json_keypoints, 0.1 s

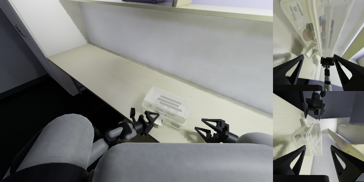R 303 -250 112, 55 84 0, 5 -3 100, 75. L 348 -37 77, 50 -84 -22, 10 -20 97, 89. Base. Camera 62 58 583, 71 1 -71, 1 -100 0
{"right": {"points": [237.8, -350.3, 111.7, 301.1, -248.4, 64.4, 305.8, -251.3, 158.7]}, "left": {"points": [288.6, 64.0, 103.9, 353.7, -47.5, 130.3, 342.6, -25.7, 23.8]}, "base": [0.0, 0.0, 0.000]}

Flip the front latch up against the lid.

{"right": {"points": [237.9, -350.2, 111.7, 301.1, -248.3, 63.9, 305.8, -251.2, 159.3]}, "left": {"points": [286.2, 62.0, 103.1, 351.9, -49.4, 129.4, 339.6, -27.7, 22.3]}}
